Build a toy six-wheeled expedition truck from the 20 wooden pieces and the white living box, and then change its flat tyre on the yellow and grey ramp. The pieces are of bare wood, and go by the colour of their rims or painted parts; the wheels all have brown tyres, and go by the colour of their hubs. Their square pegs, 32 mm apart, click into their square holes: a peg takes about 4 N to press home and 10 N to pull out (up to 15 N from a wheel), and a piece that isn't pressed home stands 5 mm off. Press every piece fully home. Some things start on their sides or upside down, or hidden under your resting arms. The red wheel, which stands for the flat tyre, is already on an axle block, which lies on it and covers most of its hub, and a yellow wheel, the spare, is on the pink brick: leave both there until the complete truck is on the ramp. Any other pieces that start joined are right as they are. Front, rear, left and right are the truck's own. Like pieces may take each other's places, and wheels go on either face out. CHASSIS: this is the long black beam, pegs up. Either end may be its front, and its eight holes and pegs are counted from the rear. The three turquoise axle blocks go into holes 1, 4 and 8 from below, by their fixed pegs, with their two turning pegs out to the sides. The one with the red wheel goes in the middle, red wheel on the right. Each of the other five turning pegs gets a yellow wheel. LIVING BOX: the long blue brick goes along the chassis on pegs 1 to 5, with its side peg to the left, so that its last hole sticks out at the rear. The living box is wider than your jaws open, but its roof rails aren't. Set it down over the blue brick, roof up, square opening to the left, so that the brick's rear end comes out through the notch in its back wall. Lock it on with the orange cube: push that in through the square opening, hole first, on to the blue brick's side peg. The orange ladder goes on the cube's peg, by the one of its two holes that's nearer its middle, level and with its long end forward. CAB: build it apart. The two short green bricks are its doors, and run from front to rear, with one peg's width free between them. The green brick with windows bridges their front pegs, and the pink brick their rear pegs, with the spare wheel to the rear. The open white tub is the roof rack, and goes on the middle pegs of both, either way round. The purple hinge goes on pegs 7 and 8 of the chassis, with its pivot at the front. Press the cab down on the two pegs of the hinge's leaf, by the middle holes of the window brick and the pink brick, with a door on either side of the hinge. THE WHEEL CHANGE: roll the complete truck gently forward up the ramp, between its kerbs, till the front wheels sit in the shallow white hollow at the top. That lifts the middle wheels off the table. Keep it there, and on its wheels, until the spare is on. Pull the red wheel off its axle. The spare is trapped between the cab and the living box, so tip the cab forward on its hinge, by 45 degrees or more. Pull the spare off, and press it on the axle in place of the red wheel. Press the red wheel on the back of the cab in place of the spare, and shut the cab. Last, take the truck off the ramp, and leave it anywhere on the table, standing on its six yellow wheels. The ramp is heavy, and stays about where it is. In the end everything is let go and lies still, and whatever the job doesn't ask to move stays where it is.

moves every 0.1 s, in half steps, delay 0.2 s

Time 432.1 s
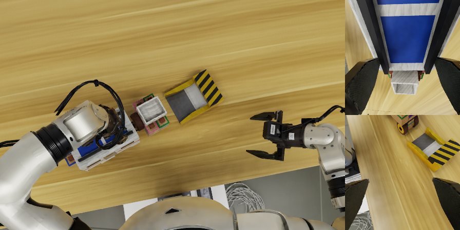C578 R548682279428568511514499599079e583638227 L463680283512599512450496586064e438611250

L504500511506500499490e508488502
L504504511
L504508509
L502504509
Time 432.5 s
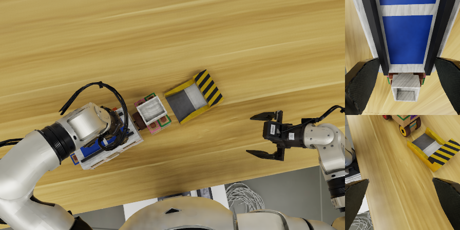C578 R548682279428568511514499599079e583638227 L463683283511599513450495587064e438612251

L503506507
L501512504
L502512502
L498512500
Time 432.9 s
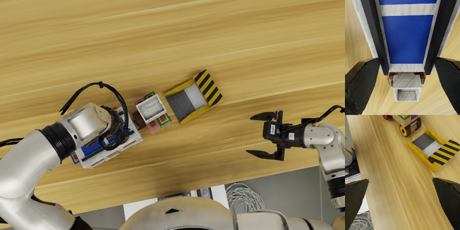C578 R548682279428568511514499599079e583638227 L464683284513598514450495586064e438612251

L494512497
L493512497
L493512497
L491512496
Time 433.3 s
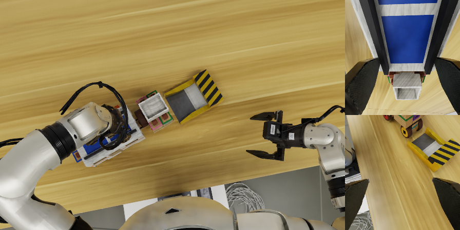C578 R548682279428568511514499599079e583638227 L465683285515598515450494587064e438612251

L491510496
L491510496
L491512494
L491512494
L491510494
L489510494
L489512494
L491512494
L504510501
L515508505499502504490
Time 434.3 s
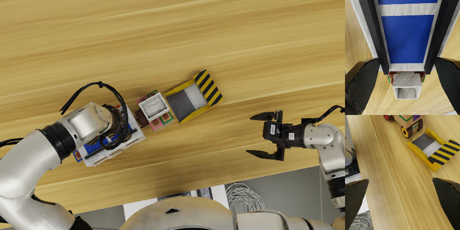C578 R548682279428568511514499599079e583638227 L465683285515598515450494587064e439612252

L525508509
L527506509
L530504514
L530504512498498500490
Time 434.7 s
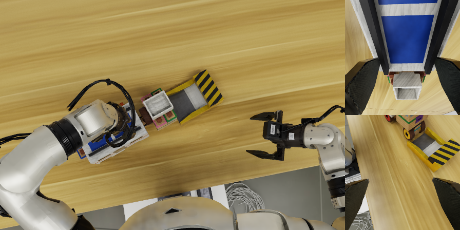C578 R548682279428568511514499599079e583638227 L469683287514598516452493587064e442613254

L530500512499498496490
L530498514
L534498515501500494490
L539496518504502491490
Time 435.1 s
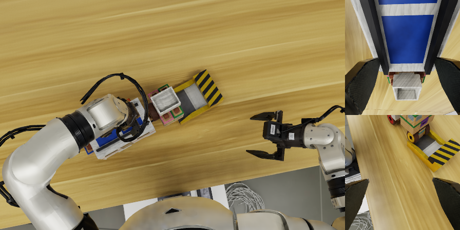C578 R548682279428568511514499599079e583638227 L473683289513598515451493587064e446613257

L540496516504502489490
L545494519507502487490
L547492519507502487490
L545492519507504487490
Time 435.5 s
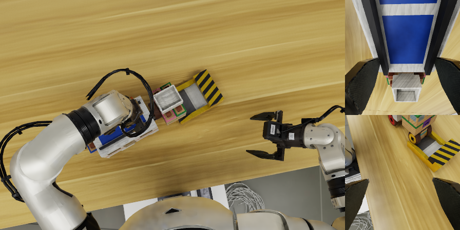C578 R548682279428568511514499599079e583638227 L475683291513598515450494586064e448614258

L538494515506502491490
L536494515506502491490
L532494514503502493490
L526496511
